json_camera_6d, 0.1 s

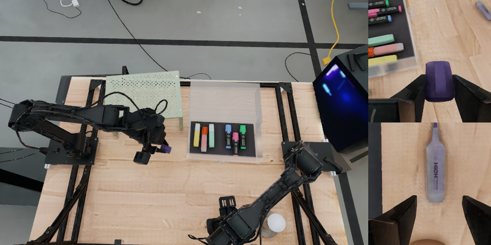R 160 376 885, -1 39 92, -9 -92 39, 45. L -73 92 872, 63 49 61, -29 87 -40, 26. Camera 1032, -1 -40 -91
{"right": {"position": [0.160, 0.376, 0.885], "rotation": [-0.996, 0.083, -0.045, -0.094, -0.916, 0.391], "gripper": 0.045}, "left": {"position": [-0.073, 0.092, 0.872], "rotation": [0.724, -0.072, -0.687, -0.291, 0.870, -0.397], "gripper": 0.026}}

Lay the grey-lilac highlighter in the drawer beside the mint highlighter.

{"right": {"position": [0.160, 0.376, 0.885], "rotation": [-0.996, 0.083, -0.045, -0.094, -0.916, 0.391], "gripper": 0.046}, "left": {"position": [-0.071, 0.116, 0.861], "rotation": [0.740, -0.042, -0.672, -0.308, 0.866, -0.393], "gripper": 0.000}}
